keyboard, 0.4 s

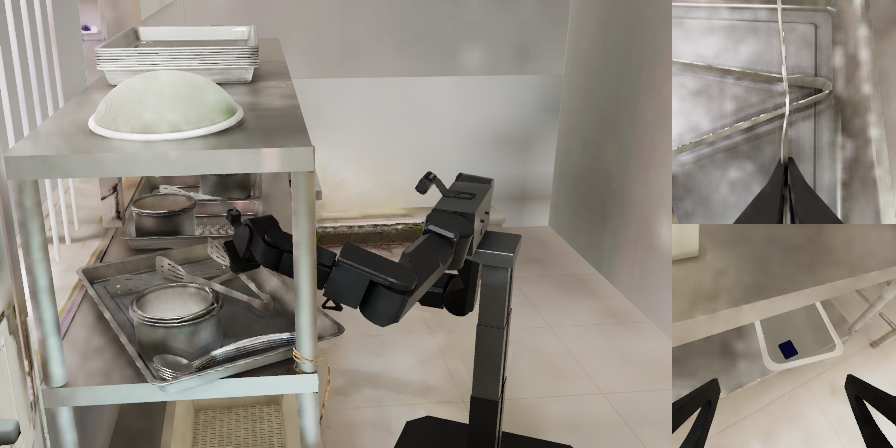R -20 1129 2347, -74 55 38, 35 -15 92, 100. L -224 684 1570, -38 76 52, 82 2 57, 2. Base. Camera 740, 0 34 94, 100 0 0

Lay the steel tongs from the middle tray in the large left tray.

R> x1 L> a1 s6 q1 x2
